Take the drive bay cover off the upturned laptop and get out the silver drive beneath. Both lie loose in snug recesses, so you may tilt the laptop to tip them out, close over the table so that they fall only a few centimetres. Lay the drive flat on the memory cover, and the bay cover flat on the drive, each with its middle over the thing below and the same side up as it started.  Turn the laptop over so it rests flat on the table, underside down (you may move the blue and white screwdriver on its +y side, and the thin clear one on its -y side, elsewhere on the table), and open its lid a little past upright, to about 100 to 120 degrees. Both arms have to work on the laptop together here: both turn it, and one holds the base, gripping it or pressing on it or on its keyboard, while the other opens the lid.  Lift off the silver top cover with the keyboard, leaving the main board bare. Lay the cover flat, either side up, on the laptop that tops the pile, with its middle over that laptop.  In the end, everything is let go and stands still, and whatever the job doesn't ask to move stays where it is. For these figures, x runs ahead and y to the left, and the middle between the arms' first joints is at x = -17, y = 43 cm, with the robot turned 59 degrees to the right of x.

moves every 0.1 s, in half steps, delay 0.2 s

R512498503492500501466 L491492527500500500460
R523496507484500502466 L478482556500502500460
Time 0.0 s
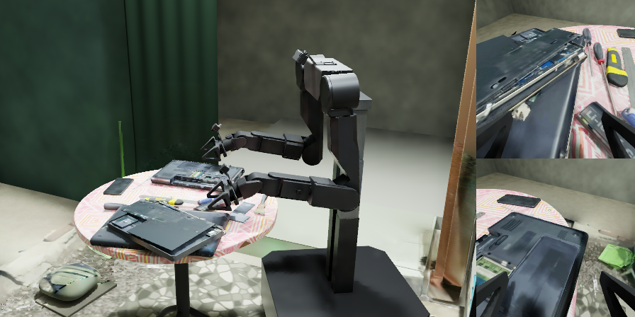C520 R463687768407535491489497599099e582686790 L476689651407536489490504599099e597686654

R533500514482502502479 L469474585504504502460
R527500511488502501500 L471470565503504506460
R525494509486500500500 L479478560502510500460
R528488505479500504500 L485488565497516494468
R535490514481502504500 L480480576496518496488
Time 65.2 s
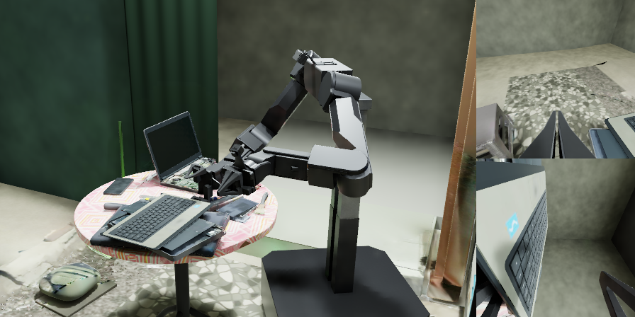C520 R458681653438505422498400495099e516663762 L489646571437518424423500564002e585630587

R558496539496494500500
R569470536496492500500
R574446538494492501500
R575420546492490503500
R577420551494490501500e509498581
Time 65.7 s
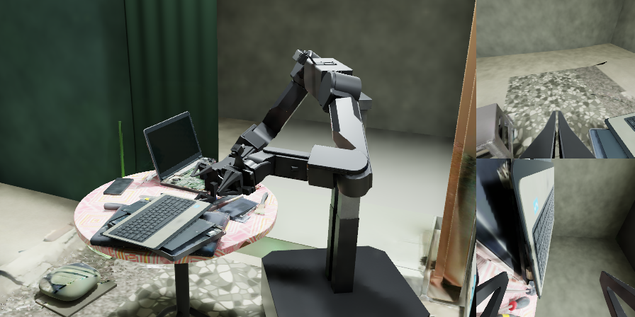C520 R464681664436508423497400492099e518665773 L489646571437518424423500564002e585630587

R570426542492492503500
R565440529492490503500
R559460516494492499500
R549466515496494500500
R539476512496494500500
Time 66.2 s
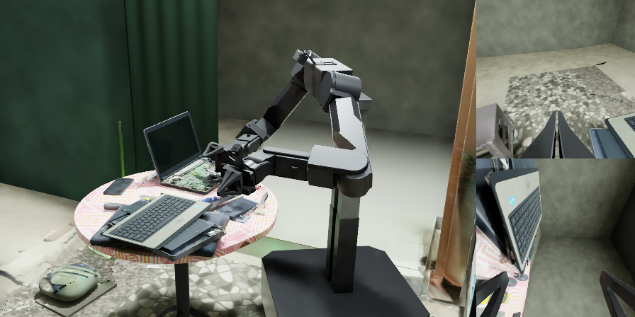C520 R473668675437506422499400494099e519664788 L489646571437518424423500564002e585630587

R535480508496494500500
R530488503496494498500
R526490499496494500500
R522494500496496500500
R522496500
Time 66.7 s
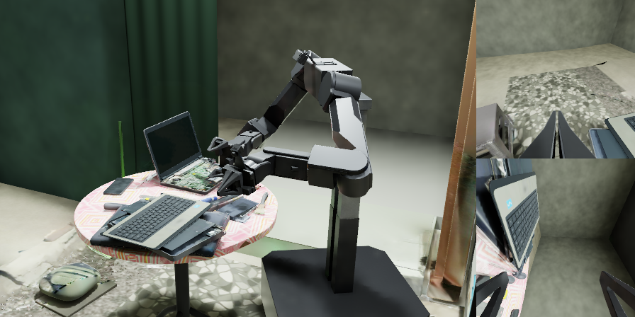C520 R477664677438506422498400494099e519664792 L489646571437518424423500564002e585630587

R522496500
R520496500
R520494500
R516496500
R514494500
R514494500
R514494500
R514494500
R510498501
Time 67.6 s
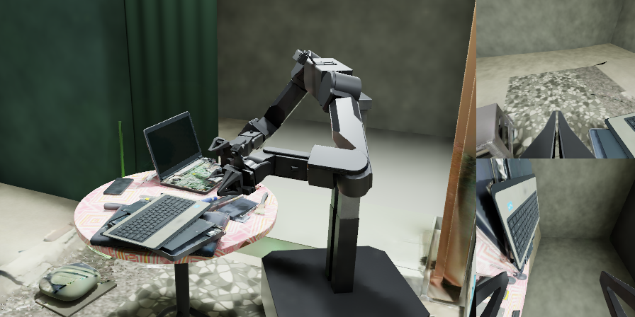C520 R478664677438505422498400495099e520664792 L489646571437518424423500564002e585630587

R504500500
hold
hold
hold
hold
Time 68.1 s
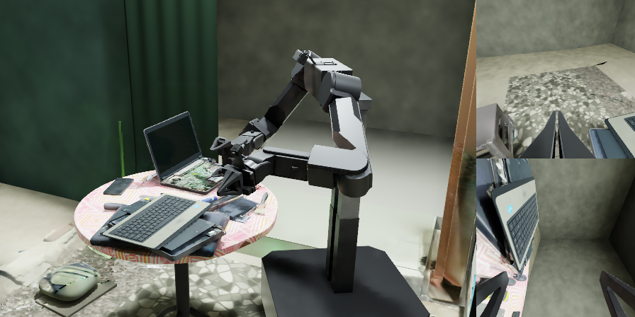C520 R479664677439505421498400496099e520665792 L489646571437518424423500564002e585630587

hold
hold
hold
hold
hold
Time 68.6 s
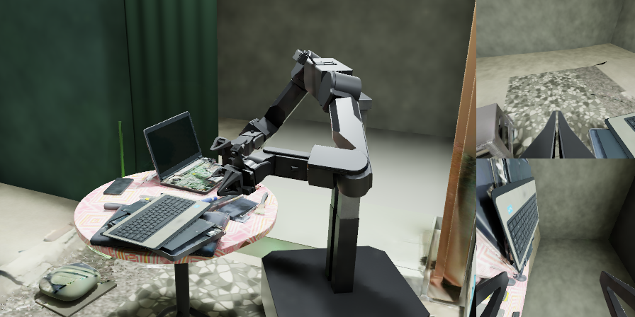C520 R479664677439505421498400496099e520665792 L489646571437518424423500564002e585630587

hold
hold
hold
hold
hold
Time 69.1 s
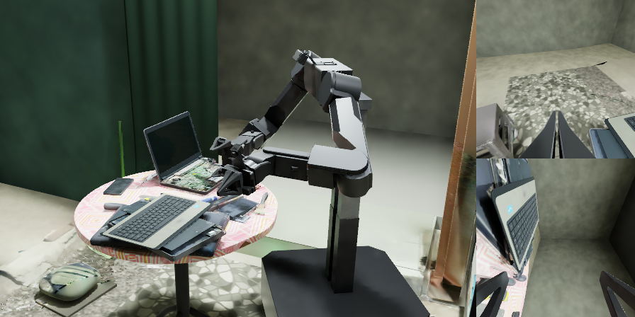C520 R479664677439505421498400496099e520665792 L489646571437518424423500564002e585630587

done
